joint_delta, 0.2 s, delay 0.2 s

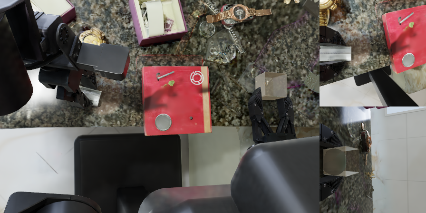R joints 72 -18 4 -137 -4 -20 -18, 239 -239 20, 97 -4 -22, -4 -100 0, 57. L joints 54 99 45 -145 31 41 -62, 230 206 22, -24 -29 -93, -95 26 17, 32. Camera 150 194 693, 8 -22 -97, -2 -98 22

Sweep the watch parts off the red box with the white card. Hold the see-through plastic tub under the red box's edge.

R534493494470502498496459 L495498504497502504494468
